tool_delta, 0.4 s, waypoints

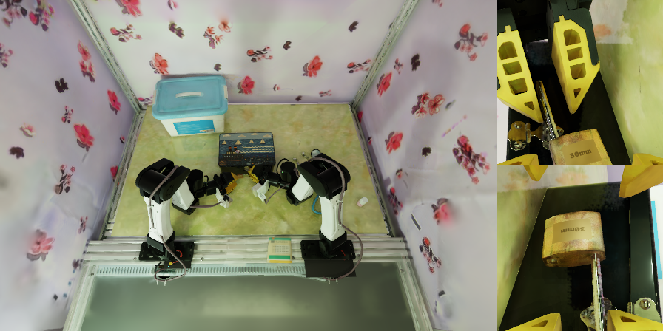R 10 897 478, -89 22 39, -17 -97 16, 18. L -56 901 439, 90 23 38, -17 97 -19, 40. Camera 950, 0 87 50, 100 0 0

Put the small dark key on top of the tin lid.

R496497489500501499499 L502490510502499502501
